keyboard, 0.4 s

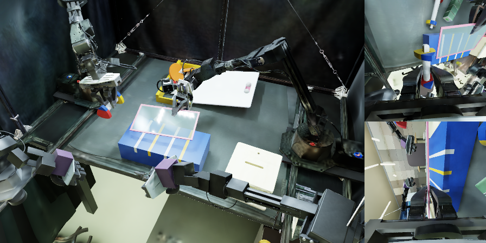R -33 666 747, -46 19 -87, 9 98 17, 3. L -255 617 739, 28 95 -13, 90 -30 -30, 16. Camera 800, 0 68 73, 100 0 0

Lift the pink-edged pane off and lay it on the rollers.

R> d83 r7 s13 x3 L> d78 f14 s32 e1 x16
